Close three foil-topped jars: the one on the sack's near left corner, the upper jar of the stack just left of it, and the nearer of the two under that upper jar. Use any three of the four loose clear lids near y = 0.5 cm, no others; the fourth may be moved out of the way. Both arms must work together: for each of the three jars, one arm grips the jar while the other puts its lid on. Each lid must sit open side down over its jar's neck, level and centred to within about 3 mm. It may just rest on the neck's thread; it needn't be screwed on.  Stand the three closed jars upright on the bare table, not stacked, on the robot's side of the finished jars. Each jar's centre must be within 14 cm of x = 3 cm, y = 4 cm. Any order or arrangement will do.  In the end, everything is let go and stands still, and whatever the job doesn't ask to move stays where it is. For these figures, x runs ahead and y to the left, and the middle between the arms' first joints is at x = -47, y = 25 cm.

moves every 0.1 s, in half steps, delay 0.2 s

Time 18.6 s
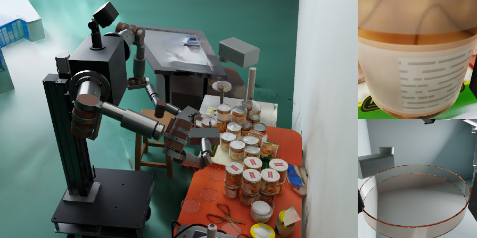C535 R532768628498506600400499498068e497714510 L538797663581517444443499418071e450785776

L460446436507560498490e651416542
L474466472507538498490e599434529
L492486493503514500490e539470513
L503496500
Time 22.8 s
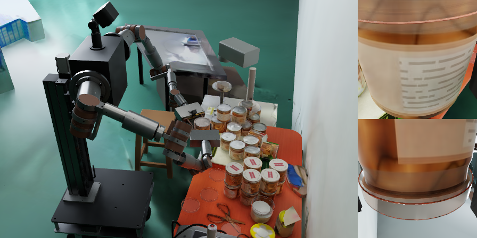C535 R533772631498503600400499498071e497719513 L530783644545518413411500454071e484770785

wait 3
R504512461498500499500e494498482
R507538393494500498500e485494450
R508544377490500499500e480494443
R502524436494500500500e489496470
R502506486
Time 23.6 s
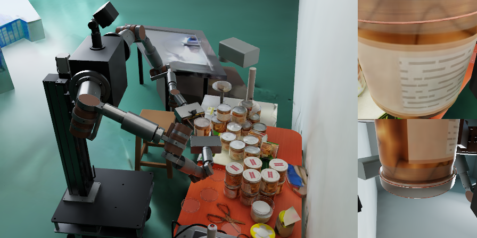C535 R534776618498505600400499498071e495719509 L530783644545518413411500454071e484770785

hold
hold
hold
R501486514497500500500e504482501
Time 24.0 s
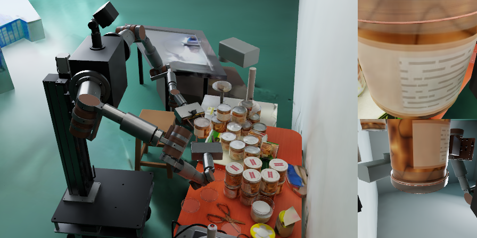C535 R534778612498507600400499498072e494717506 L530783644545518413411500454071e484770785

R500456543486498501500e516440506
R494426566477496502500e524396512
R482412567472496499500e518372516
R478426550473498498500e508380512
R479450527481500497500e501420508
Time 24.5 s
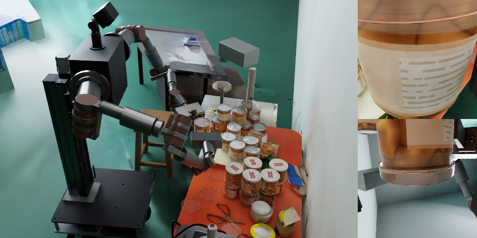C535 R533769622496520598400497497072e497705507 L530783644545518413411500454071e484770785

R492476509491500498500e499466502
R502492501
hold
hold
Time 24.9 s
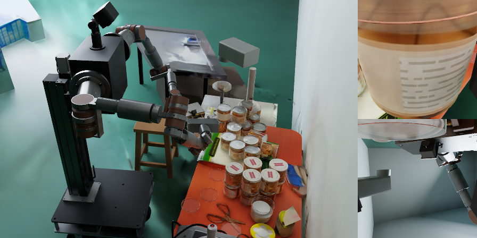C535 R529760628496531595400497496072e498689509 L530783644545518413411500454071e484770785

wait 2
R495502515493500499500e502488513
R489508538481502497500e508462536
R488506542478502495500e509454542
R490500521489500498500e503476521
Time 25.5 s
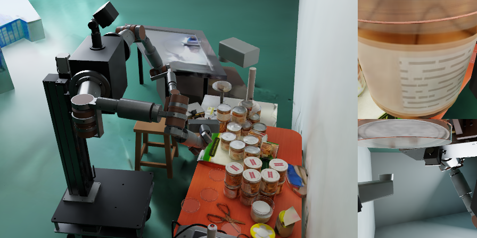C535 R530762629497536593400498498072e498688510 L530783644545518413411500454071e484770785

R498496506
hold
hold
hold
